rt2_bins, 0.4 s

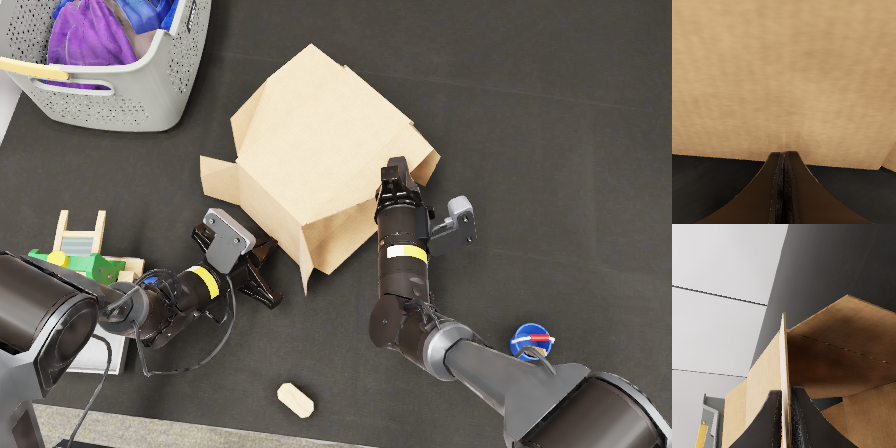R 443 -53 157, 97 9 -21, -18 -26 -95, 3. L 363 124 16, 67 -48 -57, -57 -82 1, 0. Camera 85 -12 854, 36 4 -93, 12 -99 0

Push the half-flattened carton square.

0 125 131 128 131 130 125 255 128 128 128 128 128 128 255
